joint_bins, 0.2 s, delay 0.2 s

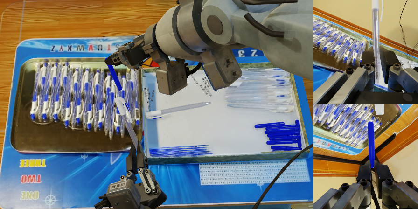R joints 51 64 -98 84 -55 27 10, 599 56 209, 26 64 -72, -71 63 30, 6. L joints 53 -69 34 -104 -29 -21 -66, 492 14 97, 100 5 -7, 7 -91 40, 9. Camera 88 -18 916, 51 0 -86, -1 -100 0

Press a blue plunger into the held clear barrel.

128 128 128 130 131 125 126 0 128 128 128 128 128 128 128 0
